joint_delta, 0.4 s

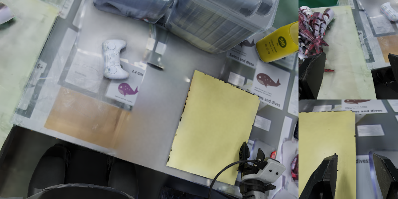R joints 32 -46 -32 8 55 7 25, 182 -441 40, 88 -19 -44, -22 -98 -1, 45. L joints 40 64 104 -37 -63 85 -58, 158 280 203, 74 -32 -59, -36 -93 5, 80. Camera 142 30 704, 18 -22 -96, 14 -96 24

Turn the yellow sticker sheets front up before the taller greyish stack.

R426505538572467481506490
